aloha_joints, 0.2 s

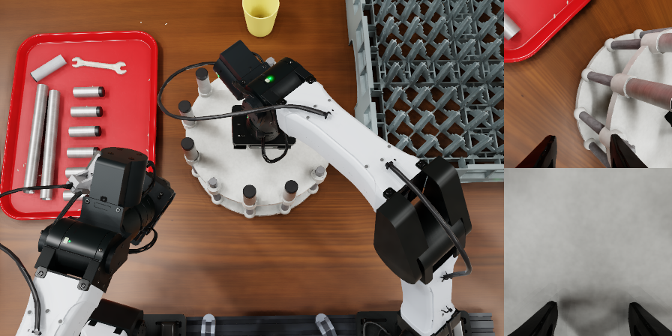R joints 39 118 101 -65 1 38, 333 18 118, 10 8 -99, 1 -100 -8, 47. L joints -16 51 44 -52 0 -68, 223 186 171, 50 -15 -86, 66 -58 48, 35. Camera 27 36 915, 30 -1 -95, -1 -100 0
[-0.274, 0.893, 0.775, -0.899, -0.001, -1.191, 0.38, 0.684, 2.061, 1.762, -1.132, 0.017, 0.657, 0.51]

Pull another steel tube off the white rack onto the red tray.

[-0.546, 0.764, 0.744, -0.927, -0.256, -1.211, 0.44, 0.680, 2.101, 1.718, -1.122, 0.017, 0.654, 0.52]
